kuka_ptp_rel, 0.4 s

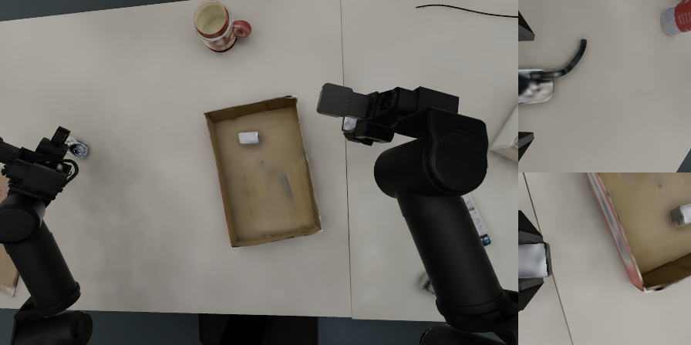R joints -50 -45 51 -75 11 32 78, 529 -320 99, 4 23 -97, 97 -23 -1, 35. L joints -16 14 10 -93 63 43 76, 499 424 71, 34 51 -79, 84 -55 0, 84. Camera 447 -197 739, -3 13 -99, -2 -99 -13

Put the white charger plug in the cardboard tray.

R: PTP_REL {A1 -4.99, A2 9.30, A3 9.62, A4 -8.51, A5 1.77, A6 7.37, A7 1.11}
R: GRIP(0.0)
L: GRIP(84.8)
